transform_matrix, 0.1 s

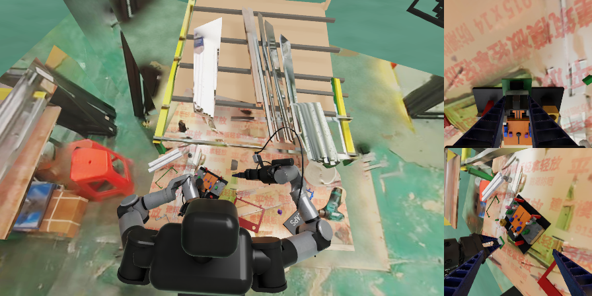R 386 -144 226, 22 70 -68, 20 -71 -67, 102. L 280 96 80, -2 1 -100, 46 89 0, 34. Camera 10 -49 1379, 42 1 -91, 5 -100 1
right matrix: 0.955 0.198 0.220 0.386 -0.014 -0.714 0.700 -0.144 0.296 -0.672 -0.679 0.226; gripper: 0.102
left matrix: -0.887 0.461 -0.023 0.280 0.461 0.887 0.010 0.096 0.026 -0.002 -1.000 0.080; gripper: 0.034

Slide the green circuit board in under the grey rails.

right matrix: 0.955 0.199 0.221 0.386 -0.012 -0.714 0.700 -0.144 0.297 -0.671 -0.680 0.226; gripper: 0.103
left matrix: -0.886 0.461 -0.042 0.308 0.461 0.887 0.019 0.082 0.046 -0.003 -0.999 0.074; gripper: 0.021
